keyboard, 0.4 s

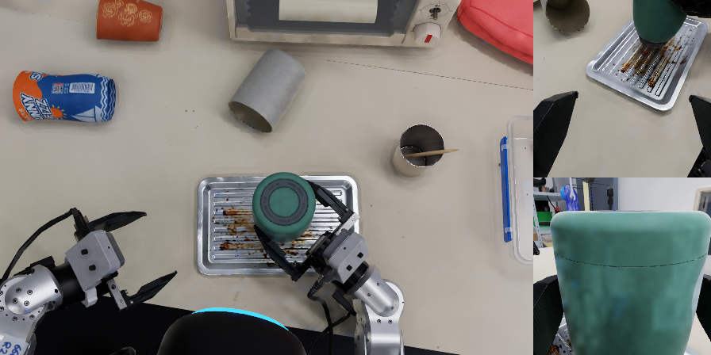R 21 846 175, -72 -20 66, 68 0 74, 78. L -141 852 127, 80 40 45, 48 1 -88, 81. Camera 940, 0 97 25, 100 0 0

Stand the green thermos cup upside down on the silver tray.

R> d1 f1 x41
